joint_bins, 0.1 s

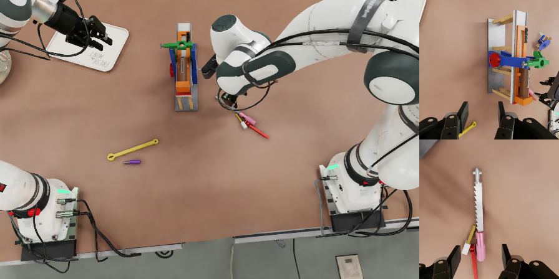R joints 68 13 -17 -132 6 131 0, 283 -168 93, -16 -17 -97, 73 -68 0, 59. L joints -24 -13 4 -139 -42 128 11, 419 257 286, -5 -57 -82, -6 -82 57, 44. Camera -210 -24 1088, 33 -2 -94, -9 -100 -1

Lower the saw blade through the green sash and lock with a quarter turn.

127 130 129 123 131 142 125 166 128 128 128 128 128 128 128 125
